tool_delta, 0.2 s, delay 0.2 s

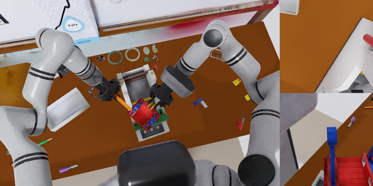R 52 772 166, -46 79 -41, -74 -8 67, 20. L -87 763 187, 38 90 -20, 66 -12 74, 12. Camera 975, 0 97 25, 100 0 0

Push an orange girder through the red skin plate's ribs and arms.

R500500500500500500480 L491500504500499500488
